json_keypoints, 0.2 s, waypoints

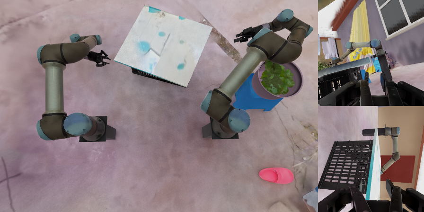R 644 -582 380, -18 96 -21, -3 21 98, 56. L 534 376 282, -42 -88 22, -89 36 -27, 29. Camera -140 -5 1465, 25 0 -97, -2 -100 0
{"right": {"points": [666.0, -696.7, 405.0, 645.1, -589.4, 342.6, 642.7, -573.6, 416.5]}, "left": {"points": [584.1, 482.1, 255.5, 511.9, 385.2, 274.9, 555.3, 367.7, 288.1]}}

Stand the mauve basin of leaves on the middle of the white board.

{"right": {"points": [660.4, -710.5, 413.7, 638.7, -605.9, 347.3, 634.8, -587.5, 420.1]}, "left": {"points": [584.2, 482.1, 255.5, 511.8, 385.2, 274.8, 555.6, 367.5, 288.1]}}
